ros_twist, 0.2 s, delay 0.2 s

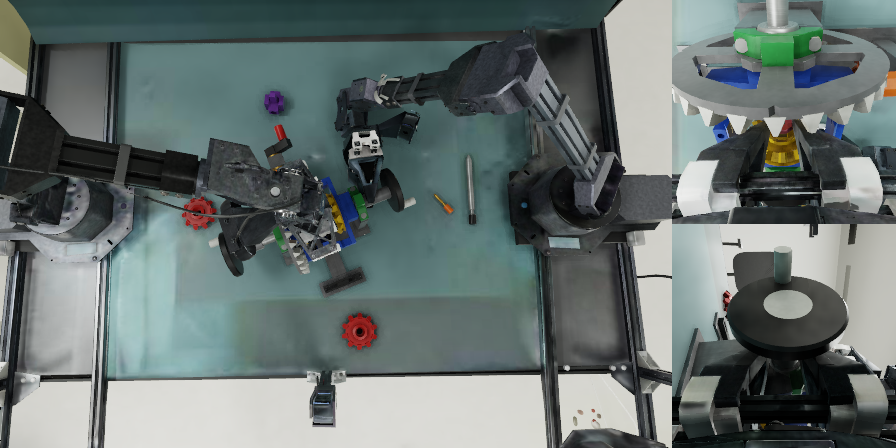R 5 -84 90, -98 -12 14, 14 2 99, 25. L -37 10 120, 4 -13 -99, 93 36 -1, 21. Camera -161 -10 797, 16 -2 -99, -2 -100 2

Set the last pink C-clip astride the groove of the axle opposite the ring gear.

right_twist: {linear: {x: 0.000, y: 0.000, z: 0.000}, angular: {x: 0.00, y: 0.00, z: 0.00}}
right_gripper: {position: 0.026}
left_twist: {linear: {x: -0.001, y: 0.001, z: -0.021}, angular: {x: 0.00, y: 0.00, z: 0.00}}
left_gripper: {position: 0.011}
